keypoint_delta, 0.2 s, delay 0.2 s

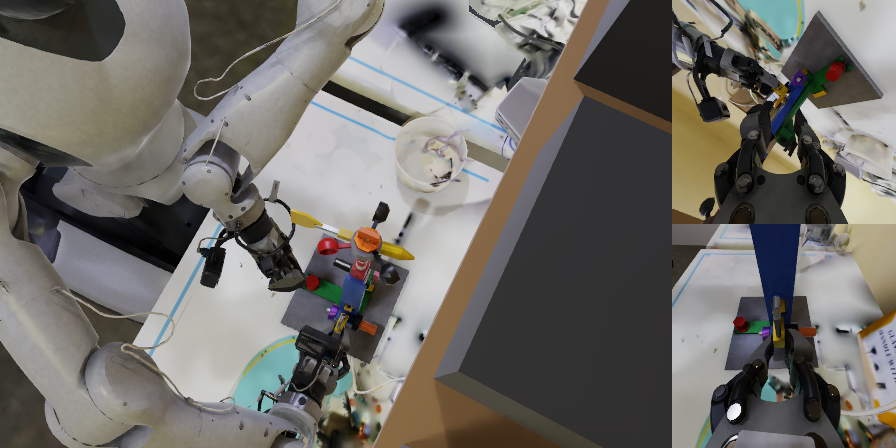R 4 1098 131, 40 37 84, 90 0 -43, 14. L -74 1024 214, 46 72 -52, 0 59 81, 27. Camera 1199, 0 96 29, 100 0 0

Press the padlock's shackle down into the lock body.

R508501508509499495484500507 L500500500500503504500498496
